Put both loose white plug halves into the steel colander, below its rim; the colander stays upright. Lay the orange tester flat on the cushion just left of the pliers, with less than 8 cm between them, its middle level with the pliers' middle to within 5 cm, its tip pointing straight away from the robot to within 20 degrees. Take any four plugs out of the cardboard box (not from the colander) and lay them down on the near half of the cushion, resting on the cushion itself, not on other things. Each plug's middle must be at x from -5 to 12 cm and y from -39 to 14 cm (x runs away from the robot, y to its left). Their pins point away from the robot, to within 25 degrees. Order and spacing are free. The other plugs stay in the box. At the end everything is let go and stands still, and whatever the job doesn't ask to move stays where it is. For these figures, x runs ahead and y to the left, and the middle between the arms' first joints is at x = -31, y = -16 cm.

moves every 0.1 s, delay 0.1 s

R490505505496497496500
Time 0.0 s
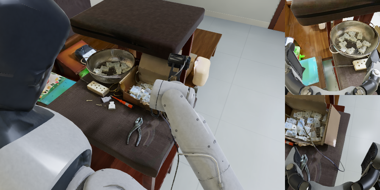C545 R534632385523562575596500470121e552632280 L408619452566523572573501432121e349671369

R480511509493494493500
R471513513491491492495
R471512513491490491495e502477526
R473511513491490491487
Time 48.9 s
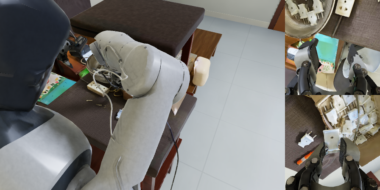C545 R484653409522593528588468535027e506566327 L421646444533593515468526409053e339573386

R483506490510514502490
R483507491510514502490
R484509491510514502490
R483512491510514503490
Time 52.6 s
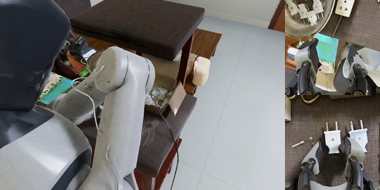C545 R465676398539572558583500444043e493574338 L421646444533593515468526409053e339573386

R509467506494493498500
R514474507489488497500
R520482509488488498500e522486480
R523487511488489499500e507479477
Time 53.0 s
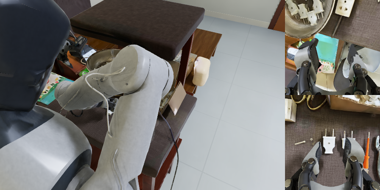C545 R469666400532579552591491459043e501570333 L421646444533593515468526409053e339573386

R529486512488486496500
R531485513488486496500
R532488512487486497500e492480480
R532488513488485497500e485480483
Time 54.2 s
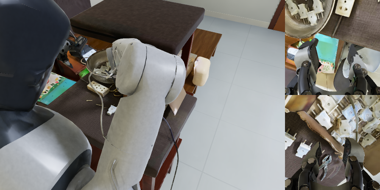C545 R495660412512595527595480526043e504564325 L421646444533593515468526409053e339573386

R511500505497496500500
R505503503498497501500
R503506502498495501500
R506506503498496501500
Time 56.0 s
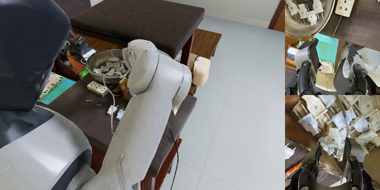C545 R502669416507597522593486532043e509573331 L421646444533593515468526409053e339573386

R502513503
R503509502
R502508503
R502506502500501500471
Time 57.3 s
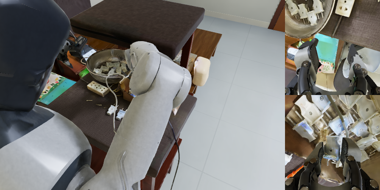C545 R503670418507597522594486531033e510575333 L421646444533593515468526409053e339573386

hold
hold
R498484502
R496469505
R494465506502493499490
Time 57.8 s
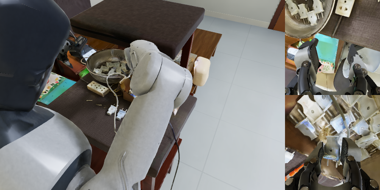C545 R502665418507598521594487531033e510574332 L421646444533593515468526409053e339573386

R492473501502485498490
R490483493501482498490
R489487490501481498490e509492487
R488492487501481498490e511493487
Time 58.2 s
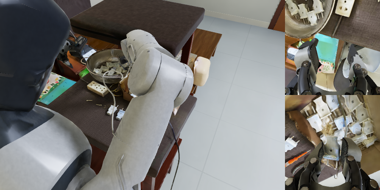C545 R498657417505597524583483553033e510570328 L421646444533593515468526409053e339573386

R487495485501481498490
R487498483500481498490
R487498484500481498490
R488499484500481497490
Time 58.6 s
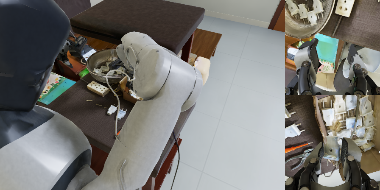C545 R493657411501597525565481573033e513567324 L421646444533593515468526409053e339573386

R487499484499481497490
R487500484498481497490e509500493
R488501484498481497490e511502494
R487503484497481498490
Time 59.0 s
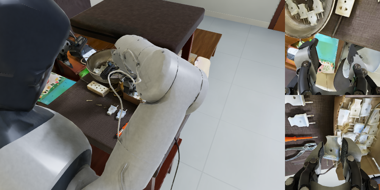C545 R488657404499597523541480589033e515566321 L421646444533593515468526409053e339573386

R487504484497481498490
R487504485496481498490
R487505484495481498490
R488506485495482499490
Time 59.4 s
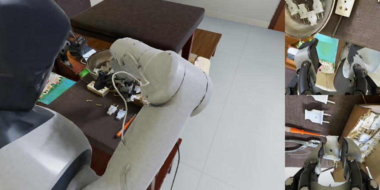C545 R483658398497599516514484598033e517567321 L421646444533593515468526409053e339573386

R488507485494482499490e509511506
R489507486493482499490e509513508
R487507487493482500490
R489506488493483500490
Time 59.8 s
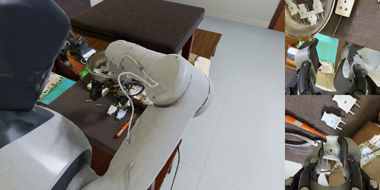C545 R479661392496600506488494599033e517569323 L421646444533593515468526409053e339573386

R489506487496484500490
R493503493495489500490
R496503491491488499490e379449497
R503500491489484496490e387464501
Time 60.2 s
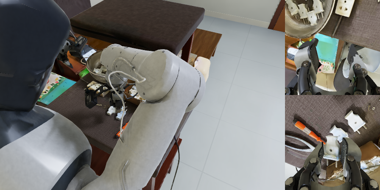C545 R472665388491600499471498596033e508566324 L421646444533593515468526409053e339573386

R505499487487480496490e409481505
R503500482485478497490e433495508
R499501479484477498490e456504512
R496503480484478499490e476510514
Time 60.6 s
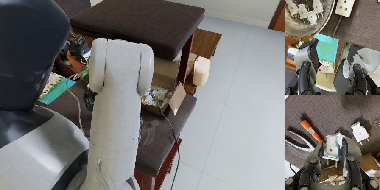C545 R471665383494598484449511585033e489562327 L421646444533593515468526409053e339573386

R493505484486481501490
R490507488489484503490
R488507489489485506490
R489507489489485506490e492515515
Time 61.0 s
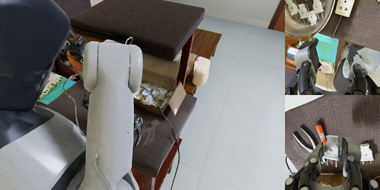C545 R468667376497593464429523566033e484567333 L421646444533593515468526409053e339573386

R491510490489485506490e491517516
R493512491489486505490
R495509495493492503490
R498509498498497501490
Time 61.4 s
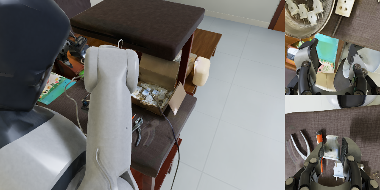C545 R464670372498587451417525549033e483572338 L421646444533593515468526409053e339573386

R500510500
R499510498e509507505
R499508498e509507505
R498507498
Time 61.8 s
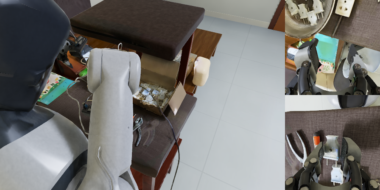C545 R464674372498587451416525549033e484575340 L421646444533593515468526409053e339573386

R499507499499499500490
R498507498
R499506499
R500504500500500500514
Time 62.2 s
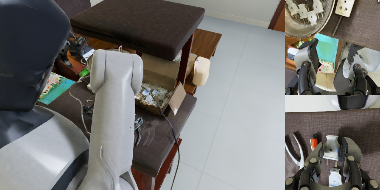C545 R464676372498587451416525548033e485576341 L421646444533593515468526409053e339573386

R500502500500500500514
R500501500500500500512
hold
hold
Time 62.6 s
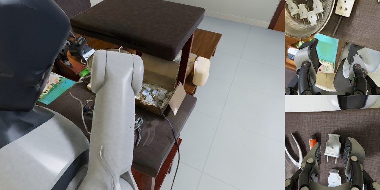C545 R464677371498587451416525548046e485576340 L421646444533593515468526409053e339573386

hold
R503484502
R506467504502499500500
R514468515506498500500
R520478519508497501500
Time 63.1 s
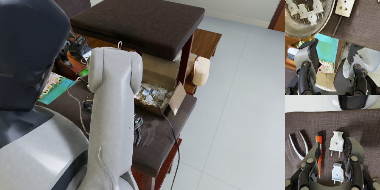C545 R466668373499588453415524547046e485573338 L421646444533593515468526409053e339573386

R524487522508498501500
R525491523508498500500
R525493523508498500500
R525494522507498500500
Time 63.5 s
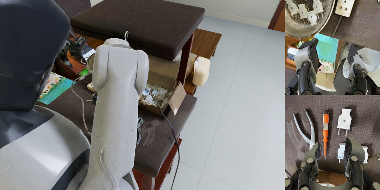C545 R476664382500593463413518545046e489571336 L421646444533593515468526409053e339573386

R526494522507497500500
R525494522507497500500e517503500
R525494522507498500495e518504500
R523494523508498501495
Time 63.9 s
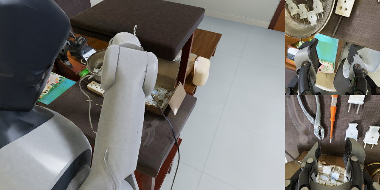C545 R486662390502596472411515543045e494571336 L421646444533593515468526409053e339573386

R524495523508497500495
R526495522507497500500
R526497522507497500500
R526497522507498500500
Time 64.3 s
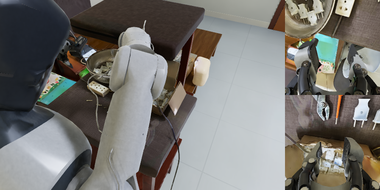C545 R496660399503598482409510540040e498573336 L421646444533593515468526409053e339573386

R525498522507498500500
R526499523507498499500
R526500522507497499500
R526500522507497499500
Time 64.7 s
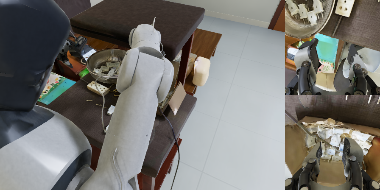C545 R506660408504600492407507537040e502576337 L421646444533593515468526409053e339573386

R526500521507498499500
R526500521507498499495
R516500513504498500500
R514500511503499500500
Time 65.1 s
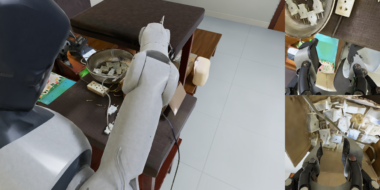C545 R515660416505600501406505534036e505580339 L421646444533593515468526409053e339573386

R515500512504498499500
R516500512504499499500
R511500508
R508503506502499500500
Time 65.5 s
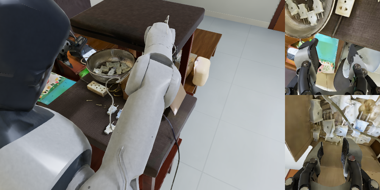C545 R519660420506600505406504533036e506583340 L421646444533593515468526409053e339573386

R507506505
R506506503502499500500
R505505503
R504504502
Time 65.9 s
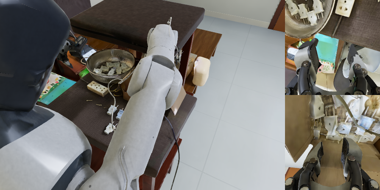C545 R522662422506600508405503531036e507584340 L421646444533593515468526409053e339573386

R504505503501500499500
R504505503
R503504502
R502501501
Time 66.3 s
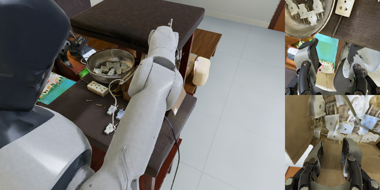C545 R523664423507599509405503531036e508585341 L421646444533593515468526409053e339573386

hold
hold
hold
R501509502501499500500
R501519504
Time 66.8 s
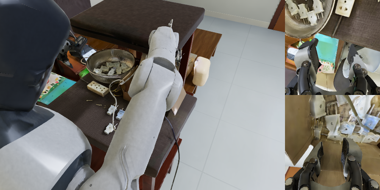C545 R523664424507599510405503531036e508587341 L421646444533593515468526409053e339573386

R500524501
R500523501
R501516501
R501513500
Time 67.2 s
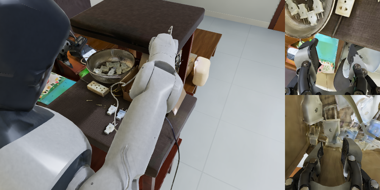C545 R523673424506599510405503531036e509590342 L421646444533593515468526409053e339573386

R501507500500499500476
R500504500500499500476
R501501500500500500484
R501501499500500500490
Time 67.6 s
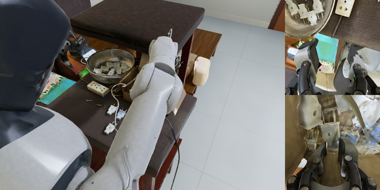C545 R523674425506599510405503530022e509590343 L421646444533593515468526409053e339573386

R500485499500500500490
R499469498500500500490
R499465500504507501490
R498471501507514502490
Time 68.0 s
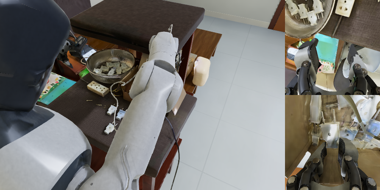C545 R523666424506599511406502534022e509586340 L421646444533593515468526409053e339573386

R495479497507517504490
R492480496507518504490
R494488496504510503490
R497494498
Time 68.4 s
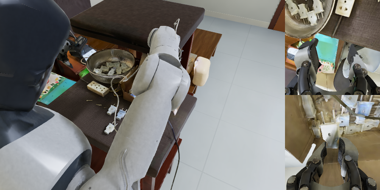C545 R521659423505598518415495553022e511579336 L421646444533593515468526409053e339573386

hold
hold
hold
R492496497503508502490
R485493494506516504490
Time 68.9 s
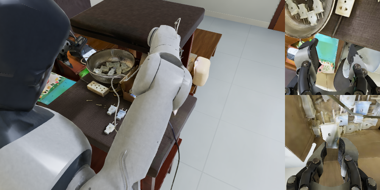C545 R520659423505598520418493557022e512577333 L421646444533593515468526409053e339573386

R481493491506517506490
R481495490506517506490
R482497490506518506490
R481498490506517507490
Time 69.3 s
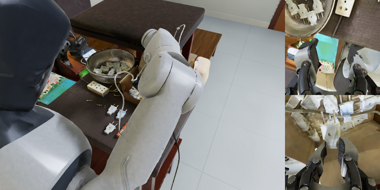C545 R513657420504596528438480576022e515572327 L421646444533593515468526409053e339573386

R481499490506517507490e500486486
R481500489505517507490e492482488
R485499489504517505490
R484500489504516506490
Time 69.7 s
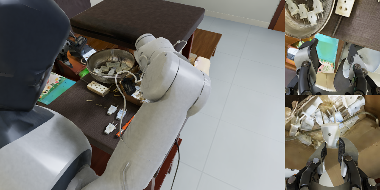C545 R505656417502593535462468587022e516567322 L421646444533593515468526409053e339573386

R483500489505516507490
R482500490505517508490e490486490
R482500489503517508490e489487491
R484500489503516507490
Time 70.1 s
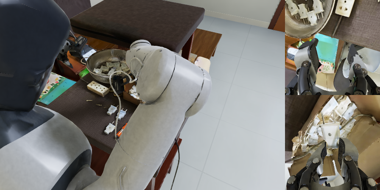C545 R498656414501591541489459591022e513563318 L421646444533593515468526409053e339573386

R482500490503516507490
R481500489502517508490
R481500490502516508490
R481500490502516508490
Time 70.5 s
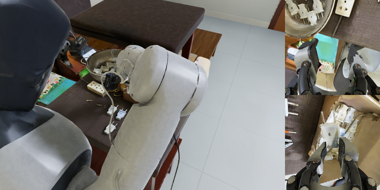C545 R491656410501589545518455588022e511560315 L421646444533593515468526409053e339573386

R480501490502516508490
R480501490502516509490e504500497
R481503489501516509490e506502499
R480504489500517510490
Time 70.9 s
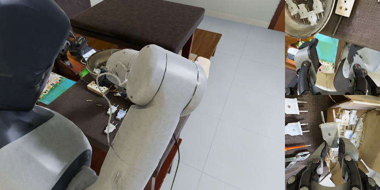C545 R484656407501588548545457578022e510559314 L421646444533593515468526409053e339573386

R480505489500516509490
R480505490500516509490
R480507489499516509490
R480508489499516509490
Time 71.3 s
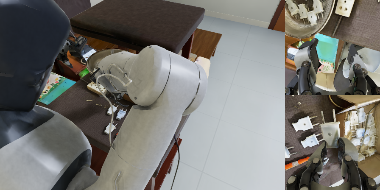C545 R477658403501588548569464563022e511560315 L421646444533593515468526409053e339573386

R479509489499516509490e506509509
R479508490498516509490e507511511
R479508489497516510490
R480508490498517509490
